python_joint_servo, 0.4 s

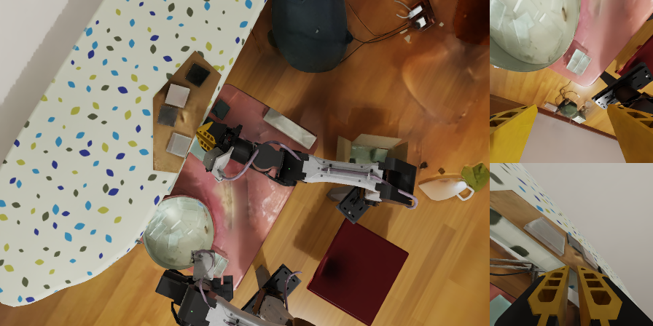R joints 33 95 70 24 15 -48, 462 21 329, 95 32 -1, 22 -63 74, 9. L joints 21 76 70 -85 0 67, 187 307 166, -2 0 -100, -71 -71 2, 94. Camera 272 81 1304, 6 -8 -99, -72 -69 1
right.servo_j([0.572, 1.654, 1.220, 0.419, 0.256, -0.839])
right.gripper.move(0.009)
left.servo_j([0.372, 1.330, 1.217, -1.484, -0.002, 1.168])
left.gripper.move(0.094)

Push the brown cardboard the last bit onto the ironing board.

right.servo_j([0.595, 1.521, 1.093, 0.405, 0.280, -0.835])
right.gripper.move(0.020)
left.gripper.move(0.093)
